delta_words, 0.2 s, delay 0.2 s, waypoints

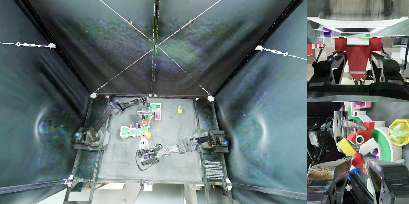R -51 1057 239, -1 51 86, -2 86 -51, 18. L -45 1142 366, -3 26 -96, 100 0 -3, 42. Camera 1226, 2 90 45, 100 -2 0

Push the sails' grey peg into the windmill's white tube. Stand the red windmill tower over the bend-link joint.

R right 5 down 12 away 18 tipnear 1 cw 1 close 18 L left 3 down 6 tipnear 1 tipleft 1 close 42
